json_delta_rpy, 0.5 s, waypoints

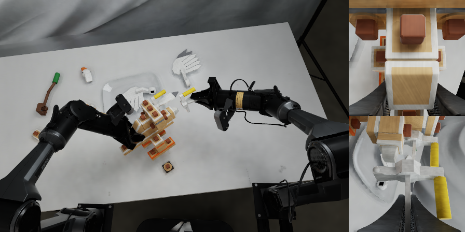R 320 -82 188, 37 87 -33, 29 23 93, 4. L 234 111 154, -2 -57 -82, -82 -46 34, 31. Camera -20 -13 840, 40 1 -92, -11 -99 -6

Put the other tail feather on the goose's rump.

{"right": {"position": {"x": -34.9, "y": 24.5, "z": 17.2}, "rotation": {"roll": 6.2, "pitch": 1.8, "yaw": 7.0}, "grip": 0.00}, "left": {"position": {"x": 0.0, "y": -0.1, "z": -0.1}, "rotation": {"roll": 0.1, "pitch": 0.1, "yaw": 0.0}, "grip": 0.00}}
